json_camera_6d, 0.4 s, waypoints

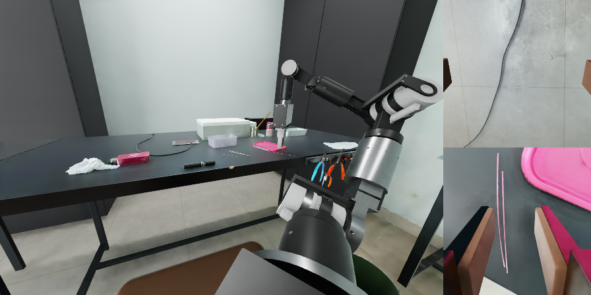R 249 -13 638, 0 96 29, 55 -24 80, 22. L -612 337 -105, -25 88 40, 94 13 31, 74. Base. Head -56 17. Camera 208, 0 -96 -29
{"right": {"position": [0.249, -0.013, 0.638], "rotation": [-0.838, -0.155, 0.524, 0.546, -0.240, 0.803], "gripper": 0.022}, "left": {"position": [-0.612, 0.337, -0.105], "rotation": [-0.219, -0.453, 0.864, 0.942, 0.133, 0.308], "gripper": 0.074}, "base": [0.000, 0.000, 0.000], "head": [-0.980, 0.300]}

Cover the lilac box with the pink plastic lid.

{"right": {"position": [0.249, -0.023, 0.661], "rotation": [-0.793, -0.184, 0.581, 0.609, -0.214, 0.764], "gripper": 0.022}, "left": {"position": [-0.612, 0.337, -0.105], "rotation": [-0.218, -0.453, 0.865, 0.942, 0.133, 0.308], "gripper": 0.074}, "base": [0.000, 0.000, 0.000], "head": [-0.977, 0.300]}
